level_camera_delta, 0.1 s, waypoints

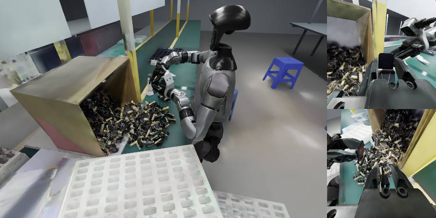R -66 410 780, -50 47 -73, -78 12 61, 26. L -43 383 712, -68 -3 74, 74 -4 68, 33. Camera 586, 0 61 79, 100 0 0

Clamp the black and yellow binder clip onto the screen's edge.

R498414482464517517497 L500501500501500500467
